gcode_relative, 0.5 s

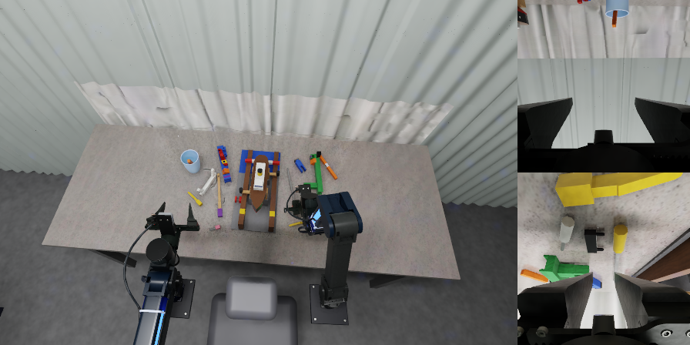R 381 -191 61, 67 8 -74, -12 99 -1, 27. L 247 260 301, 100 2 -8, -2 100 0, 84. Camera -82 -27 1173, 47 2 -88, 4 -100 0

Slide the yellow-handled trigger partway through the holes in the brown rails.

T1 G91 G1 X-5.0 Y14.7 Z-41.5 A0.1 B-0.6 C2.1 S26.4
